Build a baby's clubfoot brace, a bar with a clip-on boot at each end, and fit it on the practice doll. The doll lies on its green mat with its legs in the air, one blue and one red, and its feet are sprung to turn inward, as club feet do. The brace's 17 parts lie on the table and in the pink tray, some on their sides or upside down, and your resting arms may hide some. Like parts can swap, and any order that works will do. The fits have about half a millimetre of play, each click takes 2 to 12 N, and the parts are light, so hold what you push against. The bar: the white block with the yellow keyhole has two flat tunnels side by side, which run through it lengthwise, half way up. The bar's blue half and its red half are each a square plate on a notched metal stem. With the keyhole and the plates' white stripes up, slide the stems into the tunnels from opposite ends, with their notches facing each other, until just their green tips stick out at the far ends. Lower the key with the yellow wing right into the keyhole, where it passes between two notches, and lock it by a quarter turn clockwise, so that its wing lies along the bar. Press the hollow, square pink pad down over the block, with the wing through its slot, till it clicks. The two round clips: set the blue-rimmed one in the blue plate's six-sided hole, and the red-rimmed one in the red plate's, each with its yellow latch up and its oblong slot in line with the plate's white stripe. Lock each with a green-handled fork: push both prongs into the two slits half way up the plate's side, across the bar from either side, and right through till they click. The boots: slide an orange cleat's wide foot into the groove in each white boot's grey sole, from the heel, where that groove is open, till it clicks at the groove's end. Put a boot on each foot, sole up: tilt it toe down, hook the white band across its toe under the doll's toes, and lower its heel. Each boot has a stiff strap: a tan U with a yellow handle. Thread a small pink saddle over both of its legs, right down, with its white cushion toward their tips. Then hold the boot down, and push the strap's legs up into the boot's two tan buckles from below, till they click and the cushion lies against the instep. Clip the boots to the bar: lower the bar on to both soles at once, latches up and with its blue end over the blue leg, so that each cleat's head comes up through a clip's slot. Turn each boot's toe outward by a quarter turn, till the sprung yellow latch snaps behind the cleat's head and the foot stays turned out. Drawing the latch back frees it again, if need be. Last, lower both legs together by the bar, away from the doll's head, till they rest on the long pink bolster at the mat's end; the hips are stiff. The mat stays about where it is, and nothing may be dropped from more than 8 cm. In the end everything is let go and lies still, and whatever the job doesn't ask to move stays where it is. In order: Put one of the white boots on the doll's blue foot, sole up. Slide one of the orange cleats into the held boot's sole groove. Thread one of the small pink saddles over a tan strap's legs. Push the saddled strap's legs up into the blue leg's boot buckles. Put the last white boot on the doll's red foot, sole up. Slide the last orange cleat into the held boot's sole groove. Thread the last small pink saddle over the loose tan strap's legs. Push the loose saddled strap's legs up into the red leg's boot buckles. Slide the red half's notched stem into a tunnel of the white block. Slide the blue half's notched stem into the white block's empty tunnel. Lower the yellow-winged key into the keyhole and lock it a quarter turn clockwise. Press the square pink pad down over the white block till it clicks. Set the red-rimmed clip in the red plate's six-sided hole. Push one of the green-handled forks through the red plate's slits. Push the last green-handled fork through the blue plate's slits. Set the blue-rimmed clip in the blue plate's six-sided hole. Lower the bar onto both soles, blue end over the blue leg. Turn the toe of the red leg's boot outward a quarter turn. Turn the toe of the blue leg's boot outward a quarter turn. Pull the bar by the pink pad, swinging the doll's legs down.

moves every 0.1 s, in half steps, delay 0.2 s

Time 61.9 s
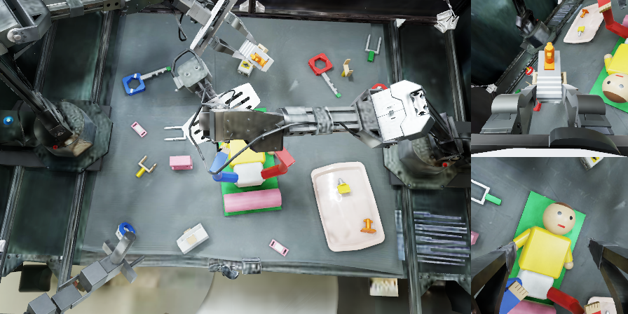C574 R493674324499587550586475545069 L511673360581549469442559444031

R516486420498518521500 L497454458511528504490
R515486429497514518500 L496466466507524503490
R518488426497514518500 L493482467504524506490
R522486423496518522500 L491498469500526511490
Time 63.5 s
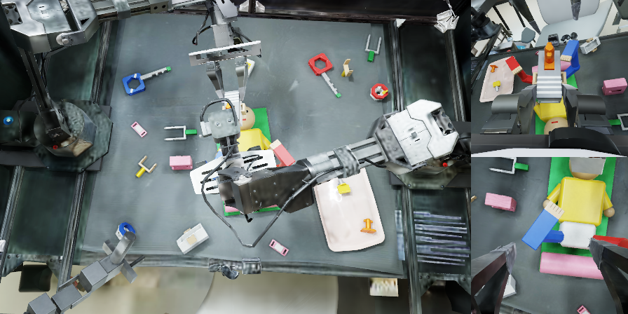C574 R496673298488587548597499525069 L500675329517558420403526498031

R506490500 L496492466482532519490
R508492501 L503488465480530518490
R506490500 L506486462480530518490
R508490501 L505486476487520512490
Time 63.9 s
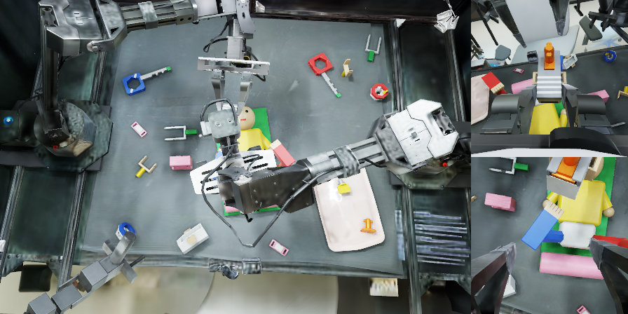C574 R496673298488587548597499525069 L499676321492549413402512516031

R508490501 L504488480490518509490
R506492500 L501490486491518507490
R509492499 L501492486491518507490
R508492501 L502492490493512506490
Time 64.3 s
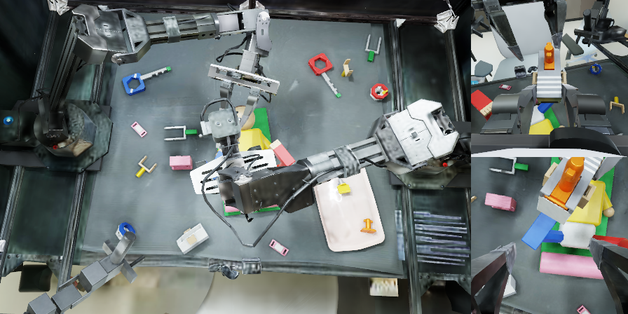C574 R496672298488587548597499525069 L499676315474539412405505530031

R506490500 L501494496497506501490
R506492500 L500498500
R508492501 L499502502498500499490
R506492500 L497506501
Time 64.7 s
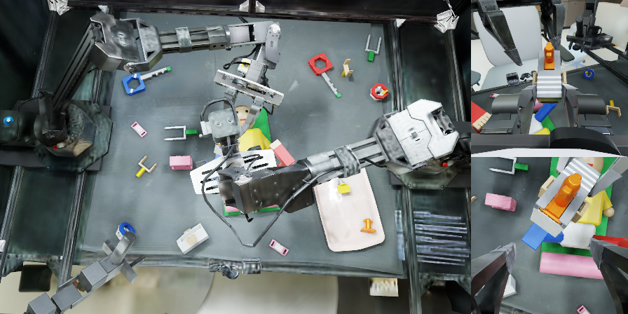C574 R496672298488587548597500525069 L499677311466534413407502537031

R506492500 L496508499
R508492501 L497504501
R506492500 L499500504
R506492502 L499496508
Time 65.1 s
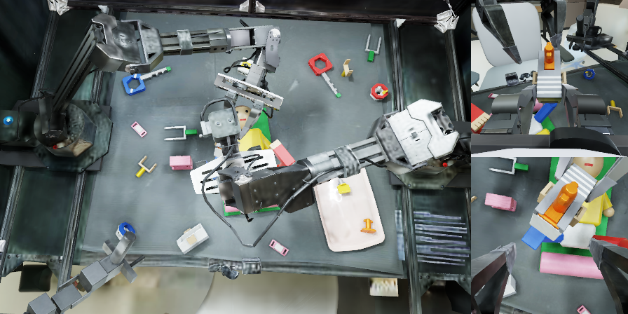C574 R496672298488587548597500525069 L499678310465533412407502538031

R506492500 L499496508
R506492500 L499494508
R508492501 L498496510
R506492500 L499494508
R506492500 L499494508
R506492500 L499494508
R506492500 L499494508
